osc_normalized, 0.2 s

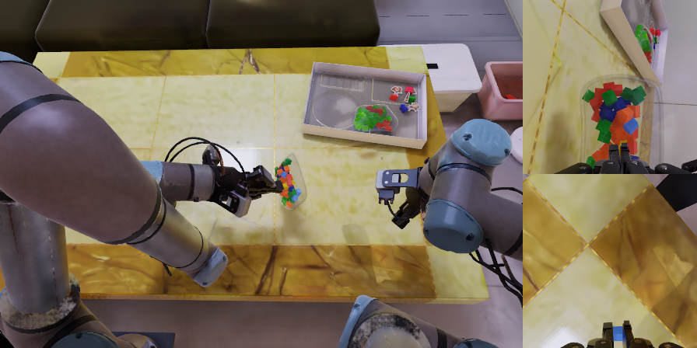R 316 -269 93, 2 11 -99, -73 68 6, 11. L 385 1 106, 21 -84 -50, 12 -49 86, 4. Camera 1 -1 857, 49 5 -87, 2 -100 -4

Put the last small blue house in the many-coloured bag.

[0.115, 0.278, 0.180, 0.117, -0.056, 0.379, 1.00, 0.000, 0.000, 0.000, 0.000, 0.000, 0.000, 1.00]
